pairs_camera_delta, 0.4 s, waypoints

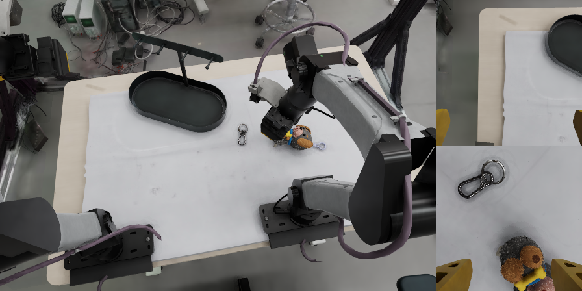R 145 -60 702, -18 28 94, 58 -75 34, 58. L -339 -136 500, -9 -2 100, 98 -15 9, 94. Camera 696, 0 -45 -89

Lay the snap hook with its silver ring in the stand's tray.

R: position x=-25 y=-1 z=+1 rotation rx=+2.0 ry=+8.6 rz=+22.6 grip=-1 | L: position x=+0 y=+0 z=+0
